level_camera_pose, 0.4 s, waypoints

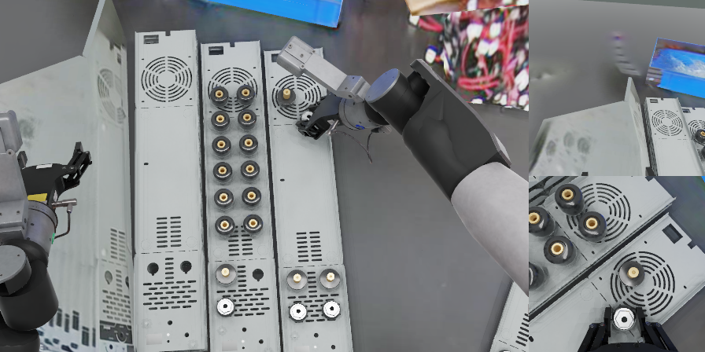R 75 1070 482, -40 87 29, 59 0 80, 28. L -294 892 344, -10 59 80, 99 -1 13, 70. Camera 1097, 0 94 33, 100 0 0
R519768371460587529559500580028 L427723336490559580599499513070

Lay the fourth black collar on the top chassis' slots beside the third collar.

R519758353457586526553501585022
